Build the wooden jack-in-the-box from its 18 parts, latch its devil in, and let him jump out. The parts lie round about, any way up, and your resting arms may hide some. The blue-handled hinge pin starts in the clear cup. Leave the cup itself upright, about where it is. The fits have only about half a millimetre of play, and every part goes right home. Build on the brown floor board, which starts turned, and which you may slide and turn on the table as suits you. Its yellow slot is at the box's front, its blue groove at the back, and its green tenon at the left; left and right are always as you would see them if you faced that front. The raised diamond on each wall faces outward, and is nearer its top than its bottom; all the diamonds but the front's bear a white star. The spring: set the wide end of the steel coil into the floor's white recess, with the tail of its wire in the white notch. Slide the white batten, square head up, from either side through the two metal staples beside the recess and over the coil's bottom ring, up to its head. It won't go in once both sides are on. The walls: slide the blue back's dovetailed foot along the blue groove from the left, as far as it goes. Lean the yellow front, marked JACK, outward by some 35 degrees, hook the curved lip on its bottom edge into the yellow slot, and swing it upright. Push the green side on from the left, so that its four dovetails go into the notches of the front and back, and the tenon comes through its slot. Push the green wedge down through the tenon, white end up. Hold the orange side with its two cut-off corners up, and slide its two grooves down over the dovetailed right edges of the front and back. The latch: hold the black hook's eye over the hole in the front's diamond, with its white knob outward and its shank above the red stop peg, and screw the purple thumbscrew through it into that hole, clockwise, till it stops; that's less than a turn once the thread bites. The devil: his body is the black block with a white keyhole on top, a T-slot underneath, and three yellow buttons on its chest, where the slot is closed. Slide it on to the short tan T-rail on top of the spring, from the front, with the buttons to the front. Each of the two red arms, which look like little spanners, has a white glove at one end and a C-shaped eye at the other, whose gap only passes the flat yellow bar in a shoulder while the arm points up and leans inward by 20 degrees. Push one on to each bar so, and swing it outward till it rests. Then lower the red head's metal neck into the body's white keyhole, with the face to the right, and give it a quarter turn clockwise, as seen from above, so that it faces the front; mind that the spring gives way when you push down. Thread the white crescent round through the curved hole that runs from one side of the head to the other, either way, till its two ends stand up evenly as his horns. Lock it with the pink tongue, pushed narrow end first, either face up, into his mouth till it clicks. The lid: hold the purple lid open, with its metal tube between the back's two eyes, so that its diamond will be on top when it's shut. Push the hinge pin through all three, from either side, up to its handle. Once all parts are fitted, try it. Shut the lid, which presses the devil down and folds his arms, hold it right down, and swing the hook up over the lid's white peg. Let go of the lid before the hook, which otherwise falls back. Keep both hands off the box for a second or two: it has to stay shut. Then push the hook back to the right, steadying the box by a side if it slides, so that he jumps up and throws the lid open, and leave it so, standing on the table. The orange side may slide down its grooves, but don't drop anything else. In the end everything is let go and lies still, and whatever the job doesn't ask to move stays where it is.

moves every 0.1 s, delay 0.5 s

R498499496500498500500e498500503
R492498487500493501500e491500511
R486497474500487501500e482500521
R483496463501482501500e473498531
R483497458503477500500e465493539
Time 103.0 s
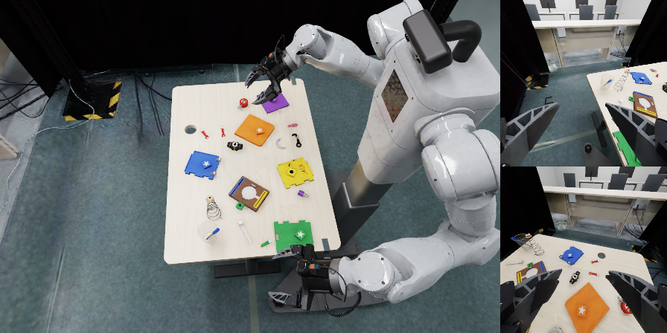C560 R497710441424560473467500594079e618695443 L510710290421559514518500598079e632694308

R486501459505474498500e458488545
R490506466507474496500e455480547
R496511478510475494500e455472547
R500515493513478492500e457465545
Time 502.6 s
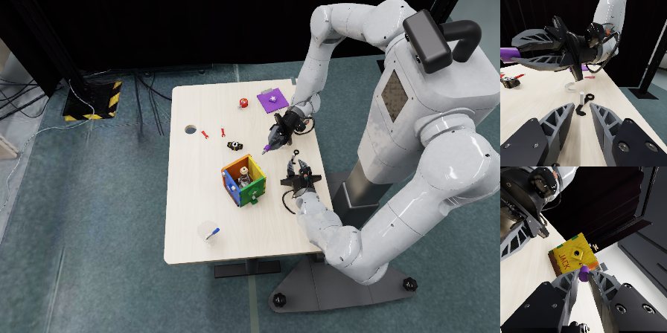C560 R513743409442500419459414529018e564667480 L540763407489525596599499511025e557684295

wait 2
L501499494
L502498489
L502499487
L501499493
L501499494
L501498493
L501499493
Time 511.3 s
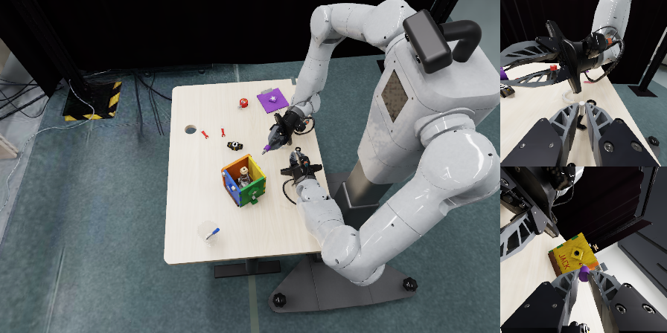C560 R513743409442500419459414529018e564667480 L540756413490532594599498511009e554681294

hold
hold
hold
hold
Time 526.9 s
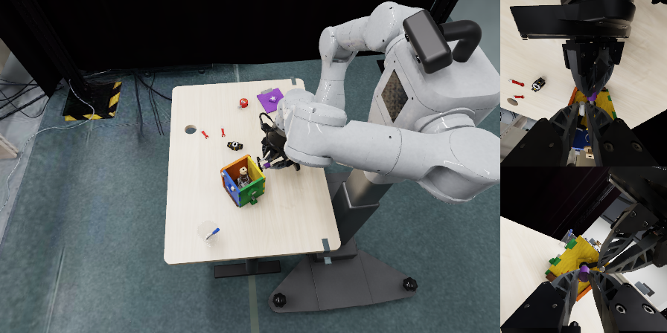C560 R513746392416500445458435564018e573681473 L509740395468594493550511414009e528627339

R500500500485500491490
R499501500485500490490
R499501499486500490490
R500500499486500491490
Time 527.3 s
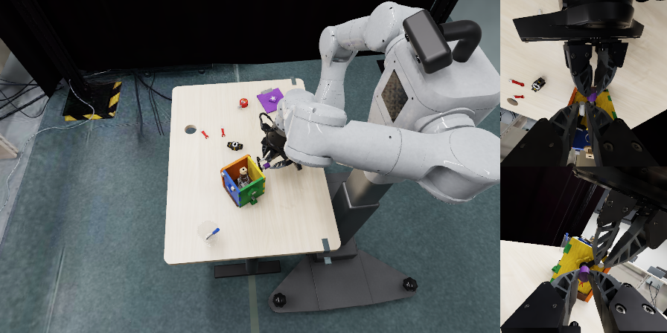C560 R512746392416501445450457575018e573681473 L509740395468594493550511414009e528627339

R501500499486500490490
R501501499492500494490
hold
hold
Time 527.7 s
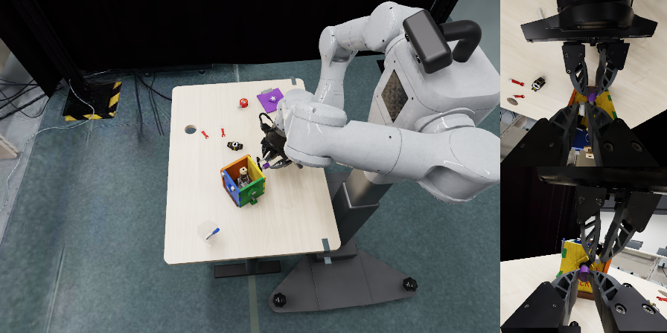C560 R512746392416500446446482582018e573681473 L509740395467594493550511414009e528627339

hold
hold
hold
hold
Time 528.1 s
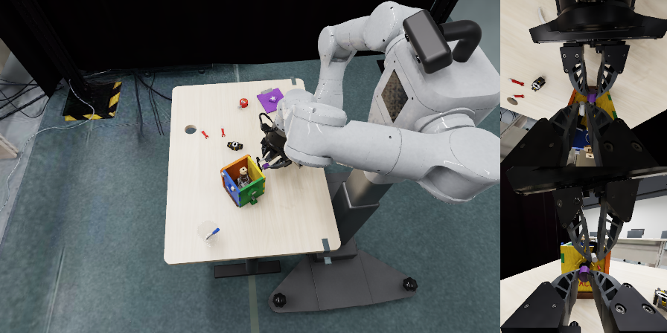C560 R512746391416501446446500584018e572681473 L509740395467594493550511414009e528627339

hold
hold
R499500499
hold
R498500499
R498500499500499500490
R498500498
R500500500
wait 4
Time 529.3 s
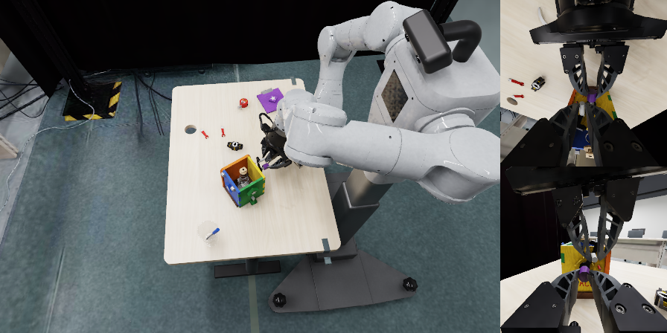C560 R511746391416501445445500584018e572681473 L509740394467594492550511414009e528627339

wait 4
R499500500
R499501501 L499500500
R499501501515500511490 L498500499501500500492
R499500500531500521490 L498500499
R499500500535501523490
R498500500535501523490 Le499506495
R498500500535500524490 Le498506494
R498500499535500524490
R498500499536500524490
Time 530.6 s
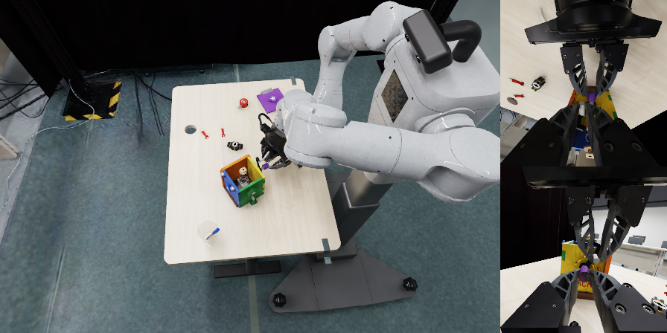C560 R511746391417500444446480581018e572681473 L508740394467594493551511414009e528627339

R498500499536500524490
R499500499535500524490
R498500499535500524490
R498500499536500524490
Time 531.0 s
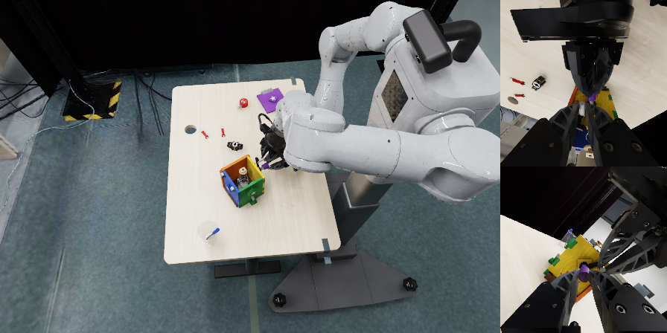C560 R511746391417500445463425555018e573681472 L508740394467594493550512414009e528628337

R498500499536500524490
R498500498520500513490 Le499504496
R498500498504500503490 Le499504496
hold
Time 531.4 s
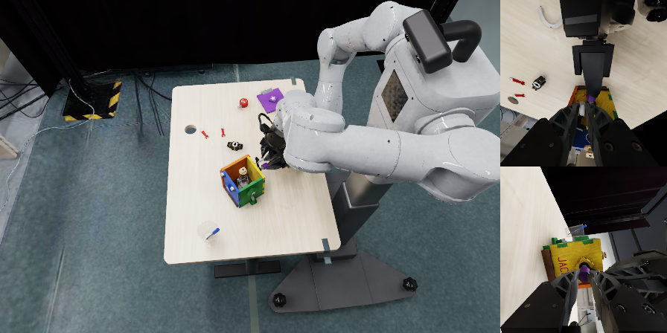C560 R511746391417500445496400506018e571682471 L508740394467594493550512414009e528628337

hold
hold
hold
hold
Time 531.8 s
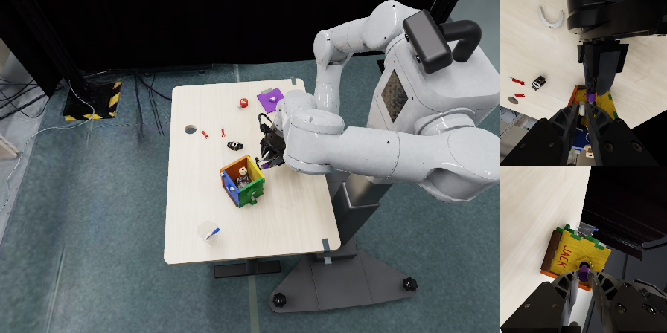C560 R511746391416500445520407469018e568682470 L508740394467594493550511414009e528629337

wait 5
R499500500
R498500500484500489490
R499499499468500478490
R501499501462500475490
R501499501462500475490
R501499501463500475490
R500499501463501475490
R500499501463501476490
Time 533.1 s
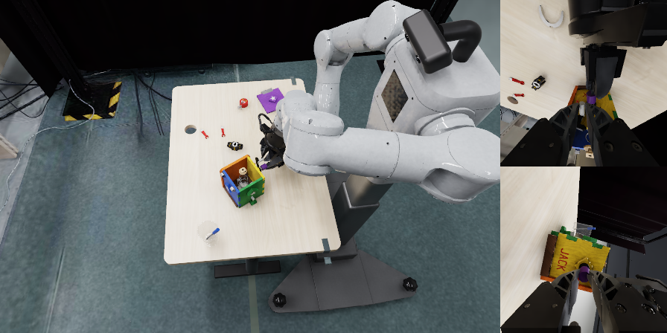C560 R510746390417500445510402485018e569682470 L508740394467594493550512414009e527629336

R500499501463500476490
R500499501463500476490
R500499501463500476490
R500499501463500475490
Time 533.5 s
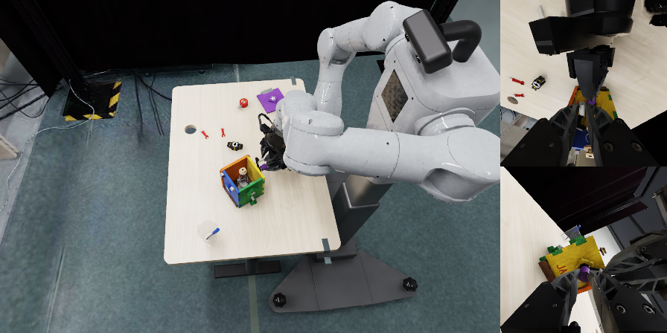C560 R510746390417501445473412540018e572682471 L508740394467594493550512414009e527629336

R500499502463500476490
R500500502463500476490
R500500501463500476490
R501500502461501474490
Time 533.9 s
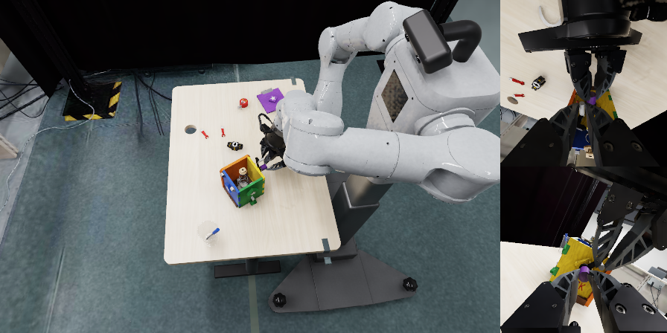C560 R509746390416500445449462577018e572681472 L508740394467594493550511414009e527629336

R501500504455501470490e533507500
R501500503450501467490e532508498
R501499504444502464490e531508496
R501498506441503462490e527508495
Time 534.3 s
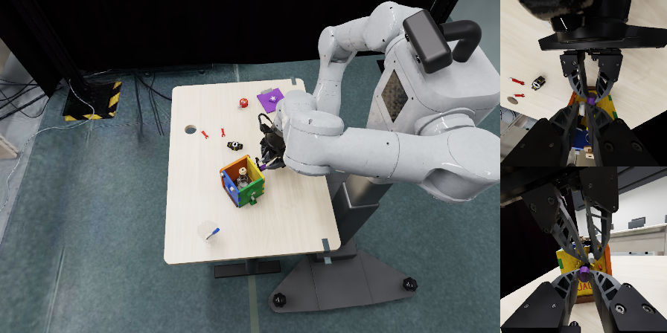C560 R509746390417500444446524581018e573681472 L508740394467594493550511414009e527629336

R500500500500500500490
R500500500500500500490
R501500500491500493490 L500499502
R502499501495500496490
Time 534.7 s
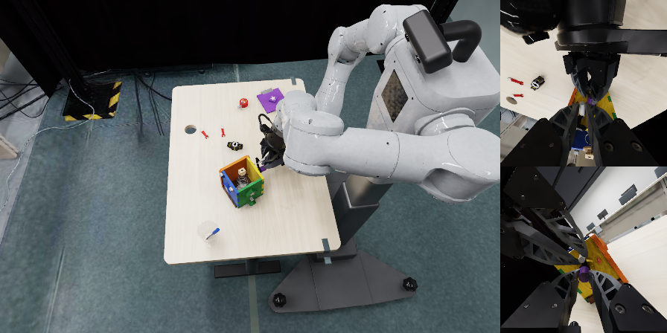C560 R509746389418502443459568561018e581683472 L508740394467594493551511414009e527629336

hold
hold
hold
hold
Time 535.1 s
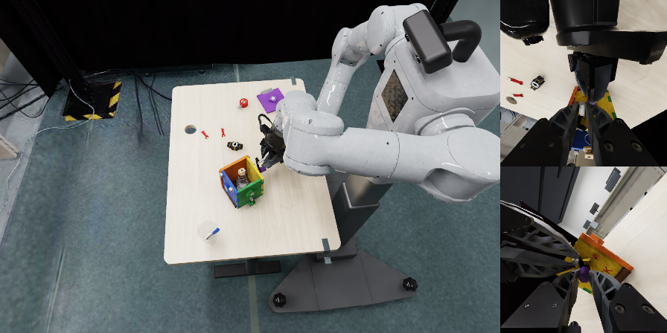C560 R508746389418502443472585543018e585684472 L508740394467594493551511414009e527629336

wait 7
R500500499500500501514
R500500499500500500507
R500500500500500500505
R499502502
R499502503
R499502503
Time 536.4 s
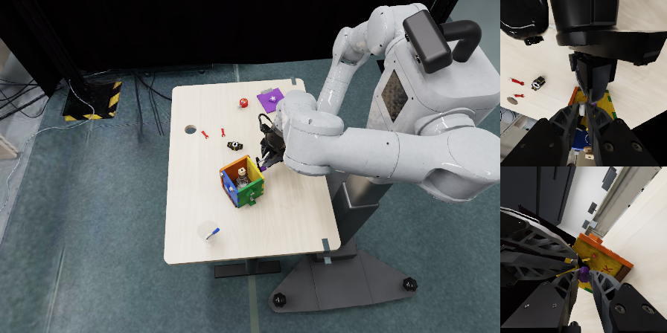C560 R509746389418502443473587542019e585684472 L508740394467594493550511414009e527629336

R498502502
R498502502
R502502505
R505502507
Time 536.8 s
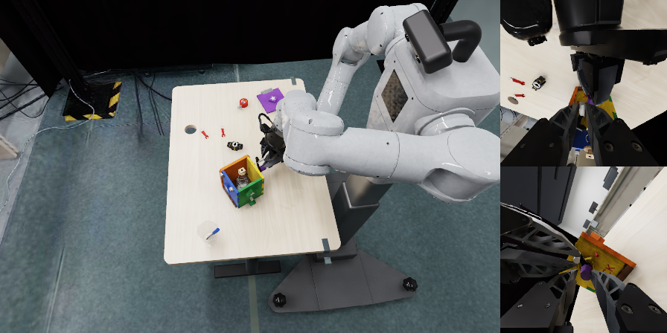C560 R509745389418501442473587541026e585684472 L508740394467594494550512414009e527629336

R504502508
R503502507501502500500
R503502506501503501500
R503502506500504501500 L500500499
R503503505500503501500e512504496
R502503505501503501500e513504496 L500500499500501499492e499504494
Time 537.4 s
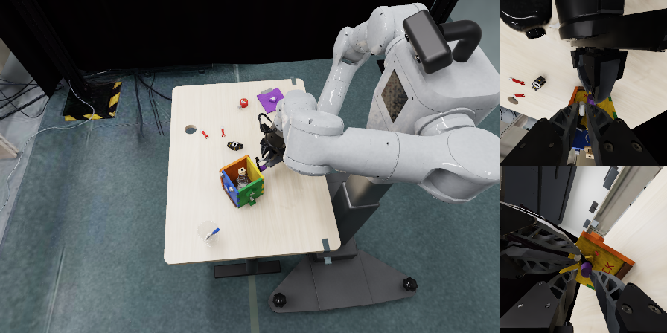C560 R511746389419501442473587541025e586684473 L508740394467594493550512414009e527629336

R502503507501504501500 L499500499e499505494
R500503505500503500500
R498502504519502512500 L500501499
R497501504539502524500 L500501499500502500492
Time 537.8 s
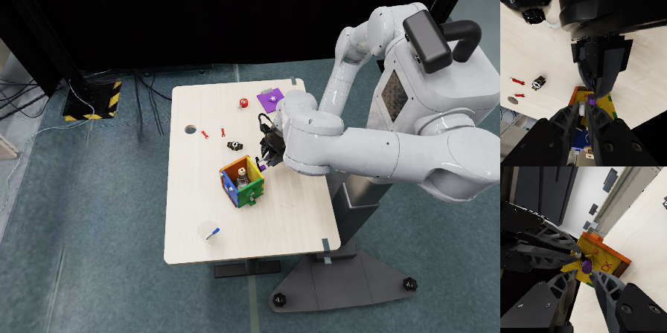C560 R513745390417500444472587541025e588684473 L508740394467594493550512414009e527630336

R497499503544501528500e500499501
R497498503547501531500e518503496
R495498506553503536500e529506493
R495497508561503541500e530506491
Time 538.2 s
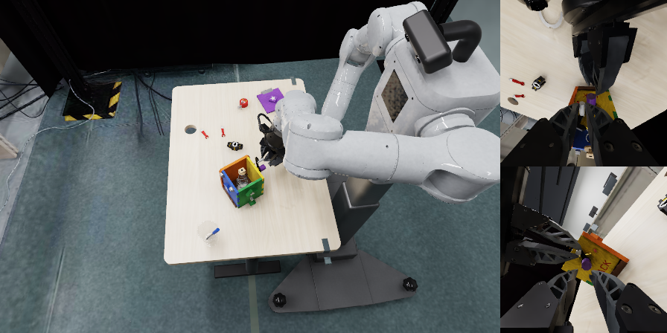C560 R514746391416500446469583547025e591685472 L508740394468594494550511414009e527630335

R494494510567504547500e527506491
R493491512571504552500e522505492
R492487513574503556500e515504494
R492483512574502557500e509503495 Le499504495
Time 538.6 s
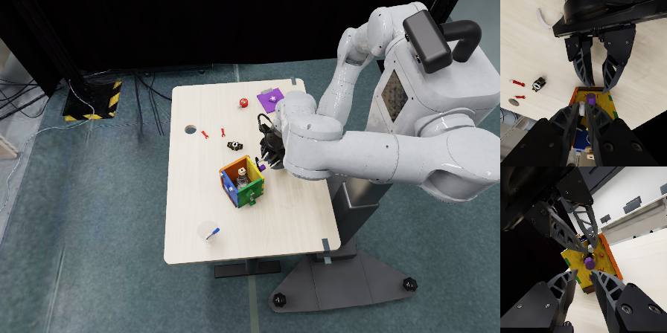C560 R515747390417502444449541576025e590684472 L508740394468594494548511413009e527630335

R493481509572501556500e503502497 Le499505495
R495483506566500551500
R498488503558500543500
R499496501550500534500
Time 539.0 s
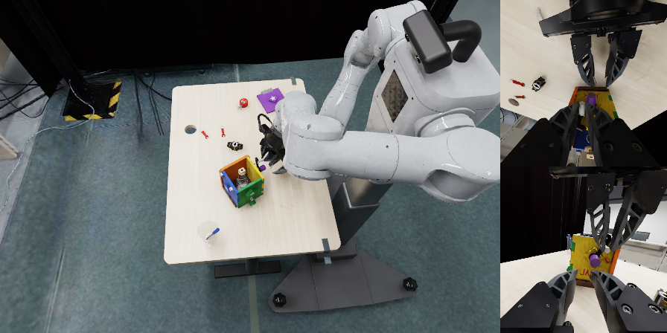C560 R515751389418507443444476579025e595686470 L508740394468594494548511413009e527631334

R499501500545500529500
R498501501544500528500
R499501502525500516500
R499501502505500503500
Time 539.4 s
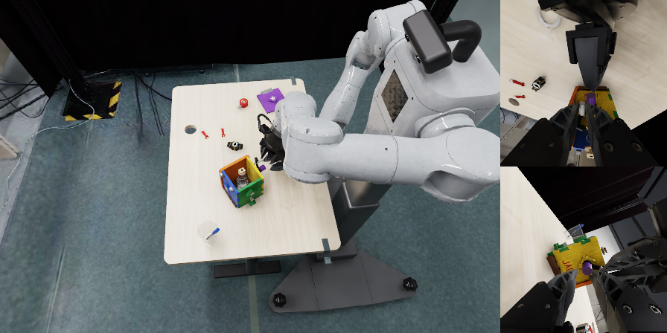C560 R514747392415501447487403519025e596686470 L508740394467594494548511413009e527632333

R499502501
R499502502
R499501502
R499501502
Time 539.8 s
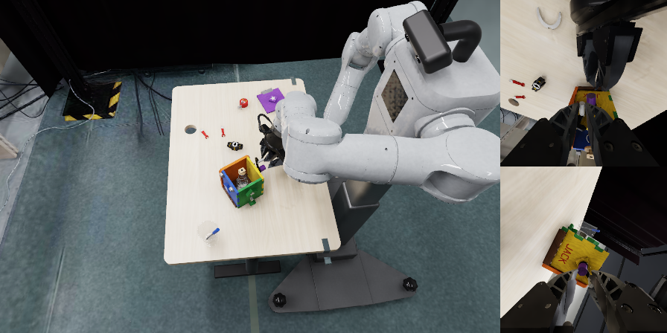C560 R514746391415500447527414457025e593687470 L508740394468594494548511413009e527632333

R499502501
R499502501
R499502501
R499502501
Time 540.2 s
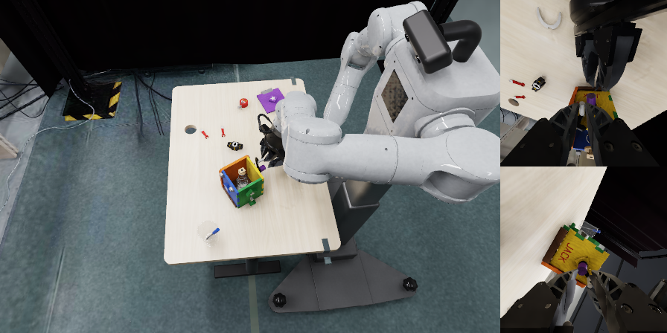C560 R514746392415500448528415455025e592686470 L508740394468594494548511413009e527632334

R499502501
R499502501
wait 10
R500500500500500500505
R500500500500500500505
hold
hold
hold
hold
R496499499
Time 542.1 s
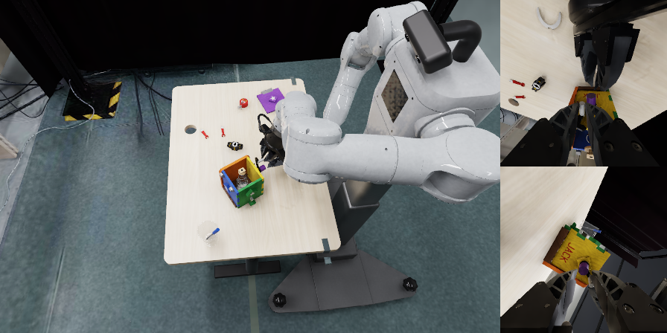C560 R514746392415500448528415455028e592686470 L508740394468594494548511413009e527632334

R492499497500499500500
R491499496
R492499497
R495500498
R496500498e505503496
R496500497e506503496
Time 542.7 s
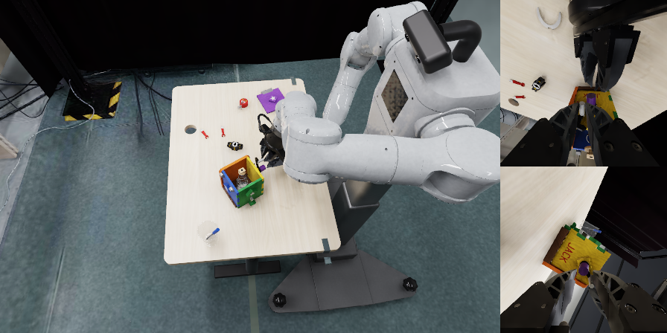C560 R513746391415500447528415455030e592687470 L508740394468594494548511413009e527632334

R495500500
R495500499
R495500499
R495499498
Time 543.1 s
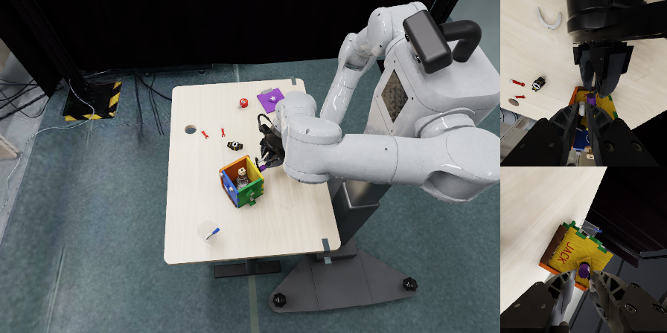C560 R510746390416500446529415455030e590687469 L508740394468594494548511413009e527632334

R497499499501500501471
R498499500500500501471
R499499501500500500483
R499499501500500500483
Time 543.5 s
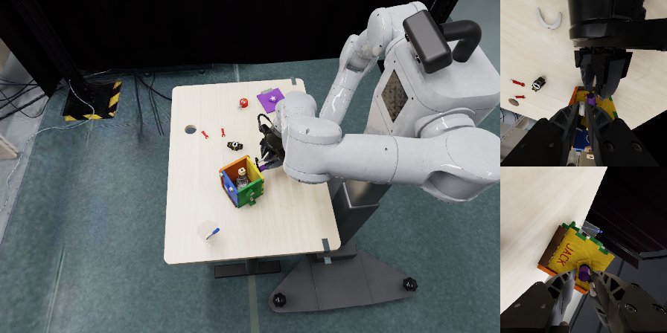C560 R509746389415500447528415455030e591688468 L508740394468594494548511413009e527632334

R499499501500500500483
hold
hold
hold
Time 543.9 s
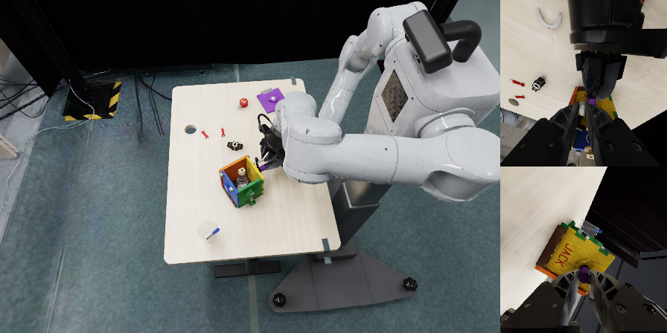C560 R508746389416500446529415455018e591688467 L508740394468594494548511413009e527632334

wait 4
R499500501490500494490
R499500501479500487490
R499500500475501484490
R499500500475501484490
R499500500476500484490
R499500500476500484490
R499500501475501484490
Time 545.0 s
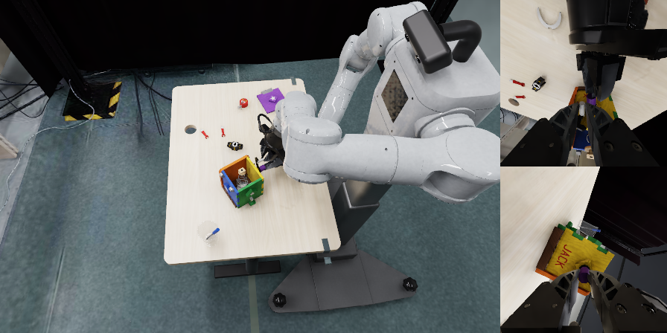C560 R508746389416500446523409465018e592688467 L508740394468594494548511413009e527632334

R500500501475501485490
R499501500476501485490e497499501
R499501500476500484490e496499502
R500501500476499484490
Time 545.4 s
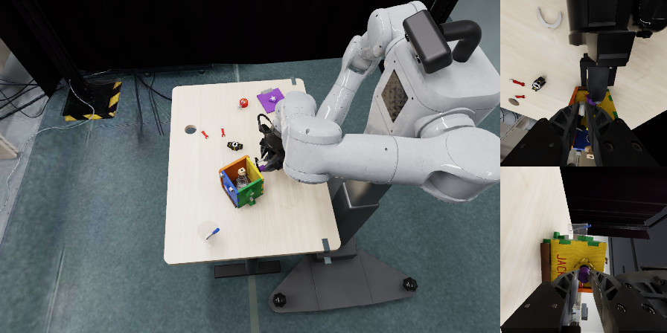C560 R508746389416500446500400501018e594689467 L508740394467594494548511413009e527632333

R500501501476500484490
R500501500476500484490
R499501500476500484490
R500501500476500484490
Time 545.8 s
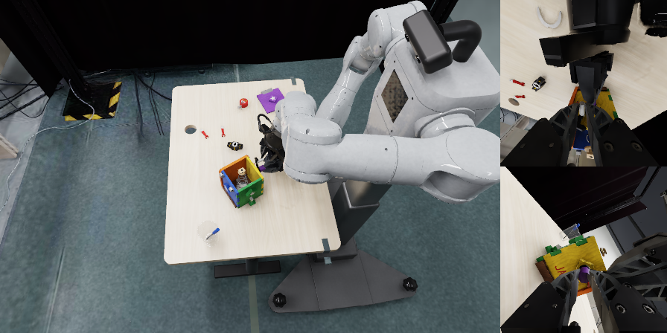C560 R508746389415499447477410537018e595689467 L508740394467594494548511413009e527632333

R500501500476500485490
R500501500476500485490
R499502500476500484490e492498503
R499502500476500484490e490497504
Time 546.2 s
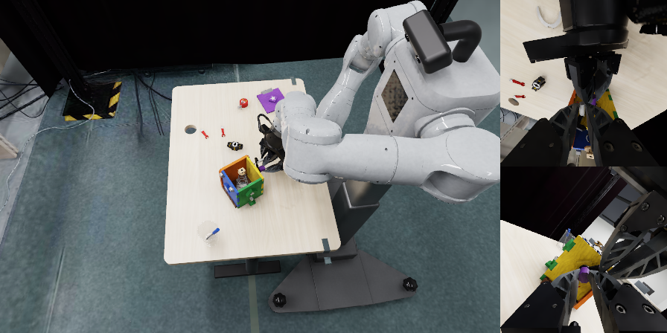C560 R507746388416500446458437566018e595688467 L508740394467594494548511413009e527632333

R500501500476499484490
R500500500500500500490
R500500500500500500490
R500500500493501495490
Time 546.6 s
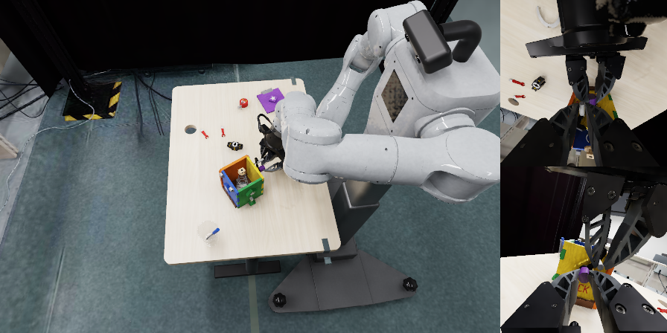C560 R507746389415499447448477582018e595688467 L508740394467594494548511413009e527632333

R500500500497500498490
hold
hold
hold
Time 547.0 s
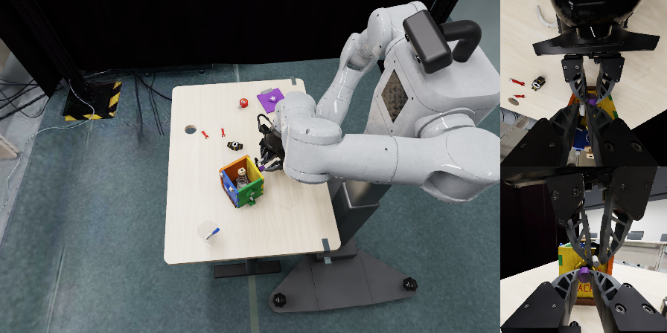C560 R507746389416499446446500584018e592687469 L507740394467594494548511413009e527632333

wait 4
L500500500500500500514
L500500500500500500508
hold
L496500499
L499492499
L503485500
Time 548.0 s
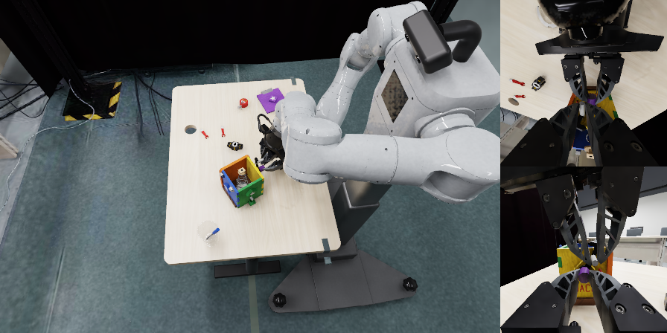C560 R507746389415499447447505584018e592687469 L508740394468594494548511413010e527632333

L504480501
L503480500
L500487500
L498495500
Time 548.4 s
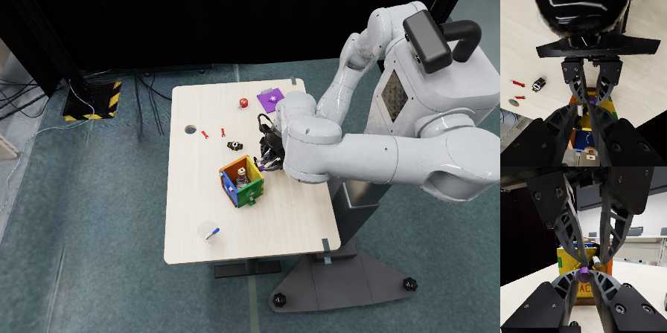C560 R507746389415499447447505584018e592687469 L508740394468595494548511413017e527631333

L498499499
L498499499
L498499499
L498499499
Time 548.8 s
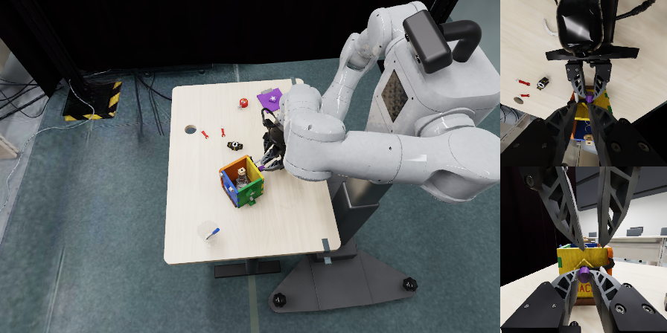C560 R507746389415499447447505584018e592687469 L511733394468595494548511413017e527627333

hold
hold
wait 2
R500500500492500495490
R500500500483500489490
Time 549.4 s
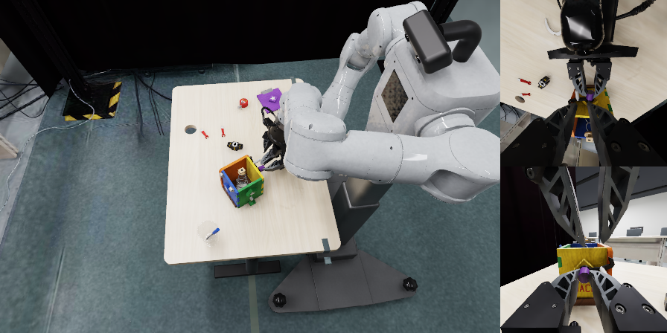C560 R507746389415499447447505584018e592687469 L510732394468594494548511413017e527627333

R500500500500500500490
R500500500500500500490
R500500501494501496490
R500500500497500498490
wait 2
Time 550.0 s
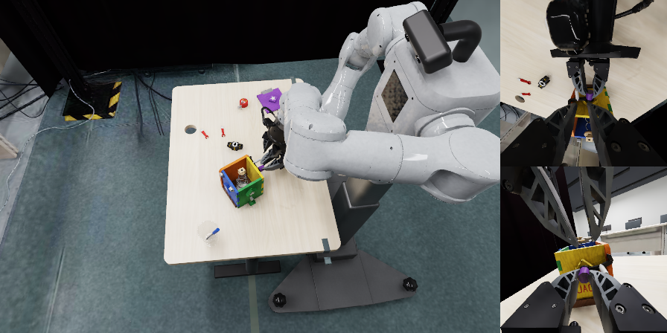C560 R507746389415499447448517583018e591687469 L510732394468594494548511413017e527627332

hold
hold
hold
hold
